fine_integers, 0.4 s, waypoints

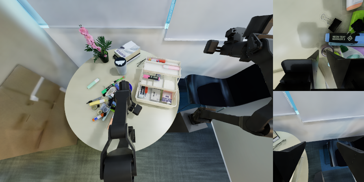R 328 -360 285, 71 -27 -64, -38 -93 -2, 86. L 191 189 25, 8 -8 -99, 70 71 0, 20. Camera 12 182 652, 41 -10 -91, -23 -97 1
32761,-36036,28529,26738,-5369,12509,8600,19122,18861,2508,11512,28078,-621,1980

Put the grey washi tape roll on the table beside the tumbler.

32759,-36036,28520,26737,-5365,12510,8600,19126,18877,2110,11494,28083,-697,0
